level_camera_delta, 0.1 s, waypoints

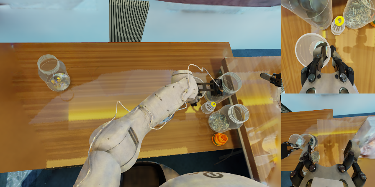R 618 613 343, -3 70 71, 100 0 5, 111. L 369 800 299, 57 81 14, 6 13 -99, 8. Camera 873, 13 93 36, 99 -14 0

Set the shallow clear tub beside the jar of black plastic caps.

R499500500500500500501 L511509493500499501492
